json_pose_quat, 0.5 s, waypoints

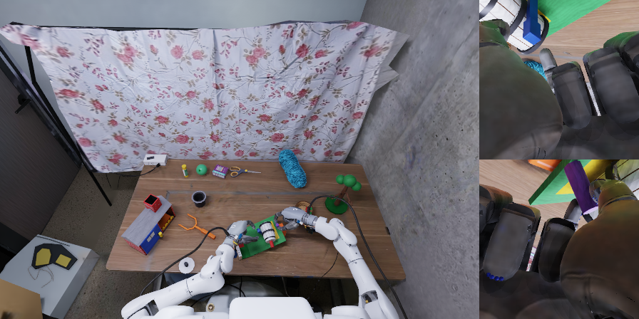R 496 -134 97, -13 43 -89, -96 -29 0, 14, tips -54 -156 227, -52 -177 227, -26 -142 131, -7 -150 124, 12 -154 121. L 440 -14 132, 10 -57 -82, 96 27 -7, 39, tips -56 141 228, -56 190 228, -20 146 129, -1 149 124, 18 153 119. Camera -65 66 1251, 66 -1 -75, 0 -100 0
{"right": {"position": [0.496, -0.134, 0.097], "rotation": [0.138, -0.782, 0.578, 0.185], "gripper": 0.014, "thumb": [-0.054, -0.156, 0.227], "index": [-0.052, -0.177, 0.227], "middle": [-0.026, -0.142, 0.131], "ring": [-0.007, -0.150, 0.124], "little": [0.012, -0.154, 0.121]}, "left": {"position": [0.440, -0.014, 0.132], "rotation": [0.219, 0.569, 0.765, -0.208], "gripper": 0.039, "thumb": [-0.056, 0.141, 0.228], "index": [-0.056, 0.190, 0.228], "middle": [-0.020, 0.146, 0.129], "ring": [-0.001, 0.149, 0.124], "little": [0.018, 0.153, 0.119]}}

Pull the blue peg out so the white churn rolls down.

{"right": {"position": [0.497, -0.134, 0.097], "gripper": 0.000, "index": [-0.052, -0.177, 0.226]}, "left": {"position": [0.465, -0.036, 0.105], "rotation": [0.220, 0.569, 0.765, -0.206], "gripper": 0.038}}
